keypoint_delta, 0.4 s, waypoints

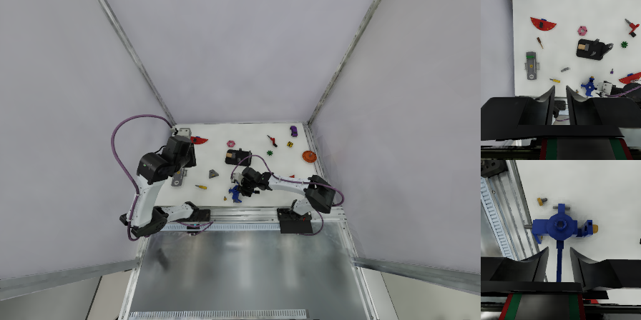R 2 901 281, -60 80 3, 21 12 97, 46. L -240 594 342, -1 69 73, 100 0 2, 23. Camera 970, -2 87 49, 100 2 0

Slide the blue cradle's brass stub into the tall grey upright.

R494504500500501510501499501 L500500500495500500504500500
